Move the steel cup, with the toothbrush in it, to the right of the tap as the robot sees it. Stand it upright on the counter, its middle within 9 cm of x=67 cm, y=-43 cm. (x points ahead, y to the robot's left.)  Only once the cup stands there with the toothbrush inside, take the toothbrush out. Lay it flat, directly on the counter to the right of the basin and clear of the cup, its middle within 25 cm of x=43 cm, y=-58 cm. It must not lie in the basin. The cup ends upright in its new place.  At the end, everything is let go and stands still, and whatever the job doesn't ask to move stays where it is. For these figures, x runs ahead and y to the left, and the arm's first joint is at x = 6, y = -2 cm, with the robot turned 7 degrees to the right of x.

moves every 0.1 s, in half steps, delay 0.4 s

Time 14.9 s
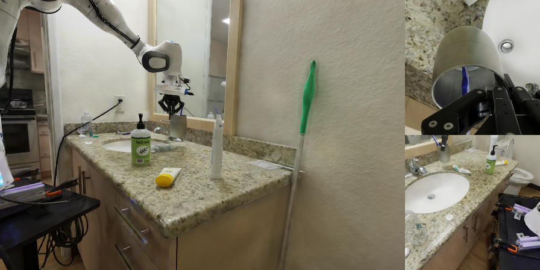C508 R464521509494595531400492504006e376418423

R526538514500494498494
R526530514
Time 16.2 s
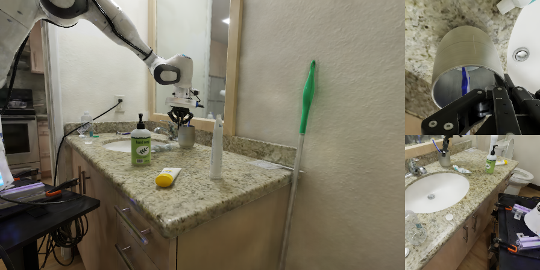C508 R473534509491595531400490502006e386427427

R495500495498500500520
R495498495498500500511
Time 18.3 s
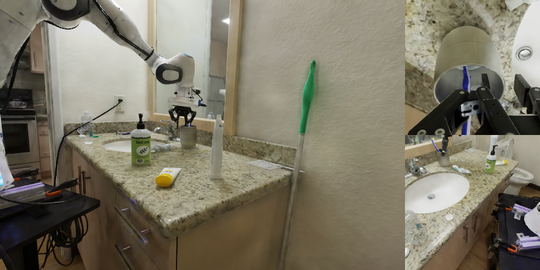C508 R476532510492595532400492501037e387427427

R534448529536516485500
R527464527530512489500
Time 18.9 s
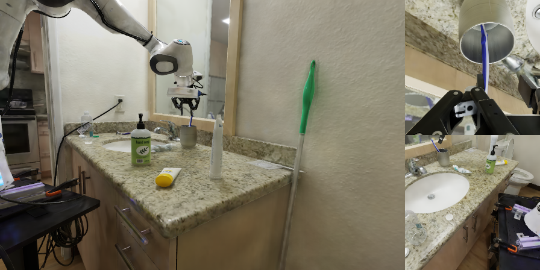C508 R482514512505584554401497513046e382421421

R504498501507502496500
R504498501507502496500
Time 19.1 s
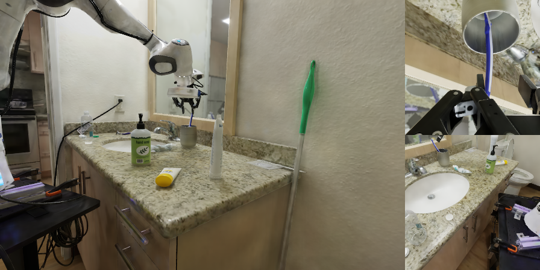C508 R484512514507581558401498515046e382421420

R504498499505502497500
R503500497
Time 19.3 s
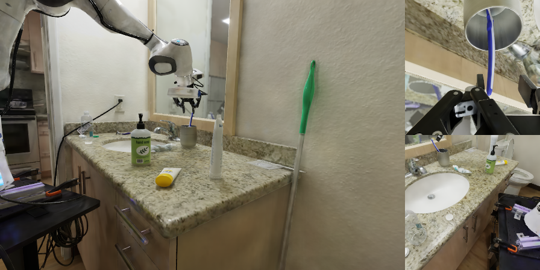C508 R484512514508581559401498516046e382421420

hold
hold
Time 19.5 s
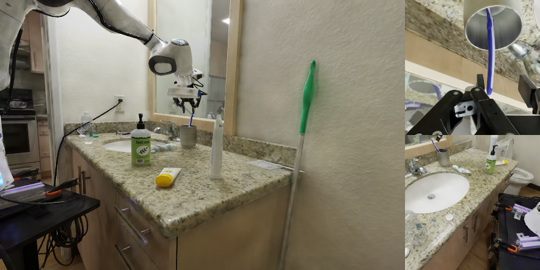C508 R484512515508580559401498516046e382421420

hold
hold
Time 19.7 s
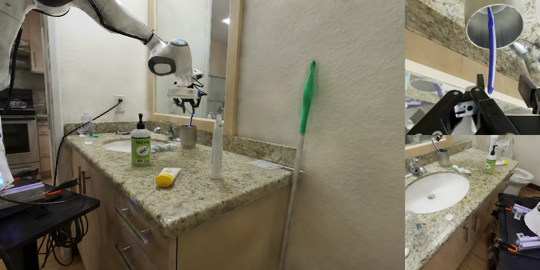C508 R485512514509580560401499516046e382421420

hold
hold
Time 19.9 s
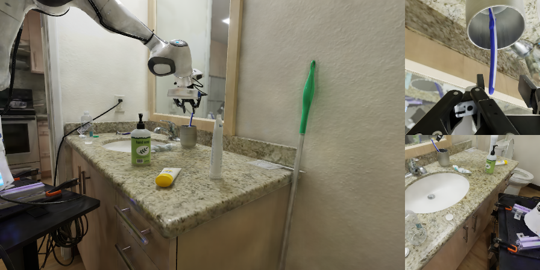C508 R485512514509579560401499517046e382421419

hold
hold
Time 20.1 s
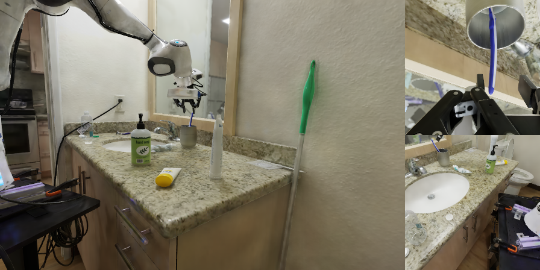C508 R485512514510579561401499517046e382421419

R504512509500500500490
R507524519500502502490
R511538528500504502492
R515548540501506504500
R519556545501508504500
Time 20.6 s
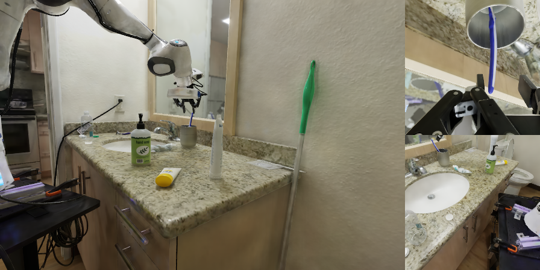C508 R485512514510579561401499517045e382421419

R522556550503508505500
R525544545503508505500
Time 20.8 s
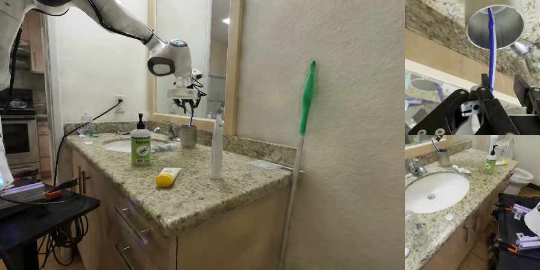C508 R485512515510579561401499517036e382421420

R526532541503506505500
R526520531503506503494
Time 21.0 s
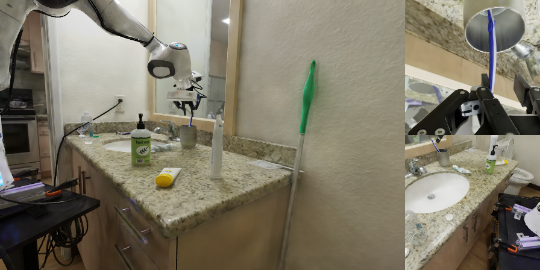C508 R484515516510579560401499517036e383422420

R522510526503506503494
R520506522502504501490
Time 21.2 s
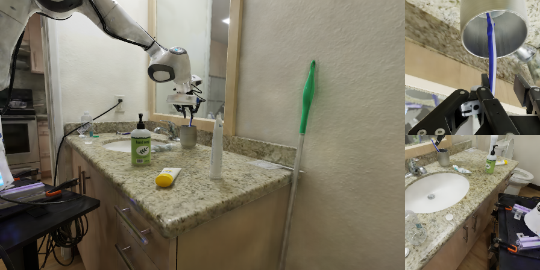C508 R484519518510579560402499518036e385424422

R517506521502504501495
R517506521502504501492
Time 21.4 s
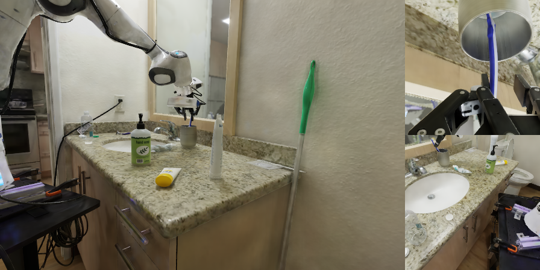C508 R485521520510579560402498519035e387425423

R515508521500504502495
R514508517500504502476
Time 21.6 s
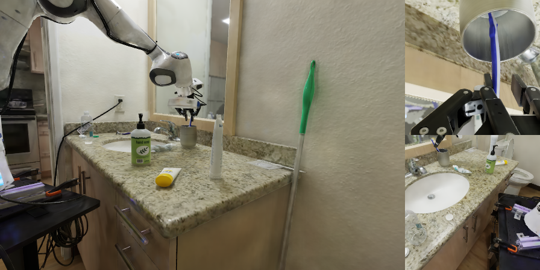C508 R485522520510579560402497519029e387426423

R511508512500502502480
R509506504500500500482
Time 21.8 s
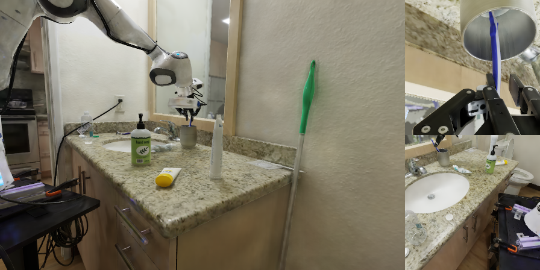C508 R486521520510579561402498519024e387426423

R505504497498500500491
R503504493498500500491
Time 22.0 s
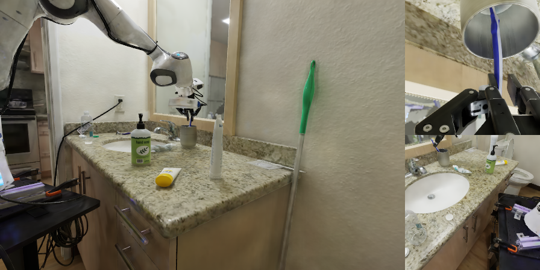C508 R486522522510579561402497520019e388427424

R499504494498500500491
R497504495
